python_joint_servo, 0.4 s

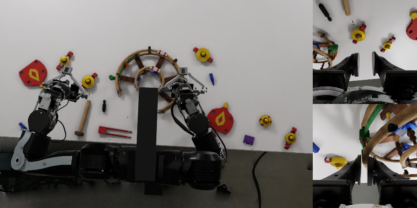R joints 9 11 -27 99 14 -22 -66, 329 -91 75, 59 3 -81, -2 100 3, 10. L joints 3 -62 5 104 -60 -2 60, 273 314 148, 45 -9 -89, 21 98 1, 25. Camera 10 -17 1560, 15 1 -99, 7 -100 0
right.servo_j([0.157, 0.191, -0.475, 1.727, 0.236, -0.388, -1.146])
right.gripper.move(0.010)
left.servo_j([0.056, -1.088, 0.086, 1.824, -1.056, -0.031, 1.046])
left.gripper.move(0.025)

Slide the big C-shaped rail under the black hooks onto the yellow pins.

right.servo_j([0.150, 0.190, -0.473, 1.723, 0.234, -0.393, -1.127])
right.gripper.move(0.000)
left.gripper.move(0.026)
